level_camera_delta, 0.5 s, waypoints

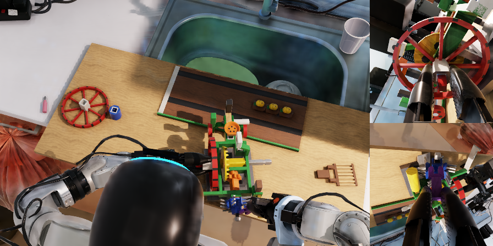R 129 719 216, -41 82 39, -90 -43 -3, 11. L 44 771 320, 100 0 5, 2 92 -40, 18. Camera 860, 0 88 47, 100 0 0

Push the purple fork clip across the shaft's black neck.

R495505498502500502489 L500500500500500500482
